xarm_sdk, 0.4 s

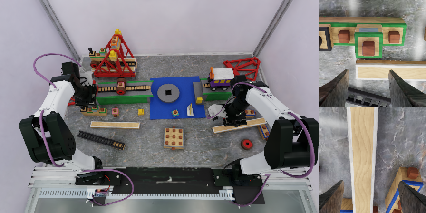R 245 -316 79, -4 9 -99, 99 13 -3, 56. L 320 371 108, 35 0 -94, -1 -100 -1, 39. Camera -110 4 850, 49 3 -87, 1 -100 -3
right.set_servo_cartesian([245.0, -315.6, 79.2, -178.4, -5.7, 97.6])
right.set_gripper_position(549)
left.set_servo_cartesian([319.9, 370.6, 108.3, -179.5, -20.2, -1.0])
left.set_gripper_position(386)

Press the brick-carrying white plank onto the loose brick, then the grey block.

right.set_servo_cartesian([234.7, -309.0, 73.6, -179.1, -2.5, 97.5])
right.set_gripper_position(550)
left.set_servo_cartesian([319.8, 370.6, 108.4, -179.5, -20.3, -1.1])
left.set_gripper_position(383)
